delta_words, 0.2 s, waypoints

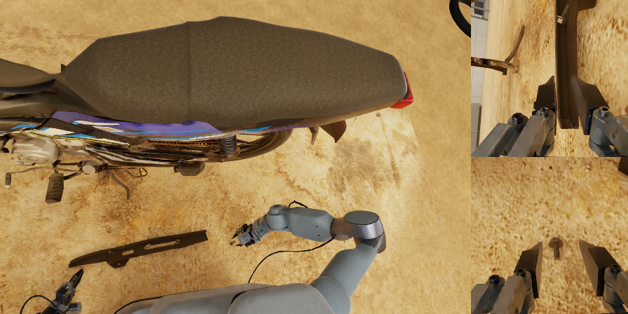R 472 1343 131, -30 93 -23, -60 1 80, 37. L -149 1351 -2, 40 38 83, 10 89 -45, 17. Camera 1407, 31 88 36, 94 -33 0

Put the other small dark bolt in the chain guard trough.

R right 3 down 9 near 1 tipaway 0 open 1 L left 3 down 11 away 1 tipaway 0 close 1
